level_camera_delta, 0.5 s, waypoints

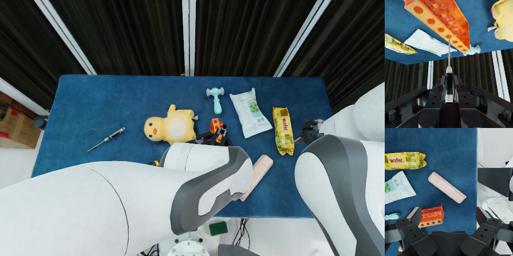R 271 516 136, 0 100 3, -8 3 -100, 85. L 103 648 254, 36 50 79, -91 0 41, 11. Camera 834, 2 92 39, 100 -2 0

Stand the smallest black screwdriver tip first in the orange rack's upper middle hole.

L501523500500500500490
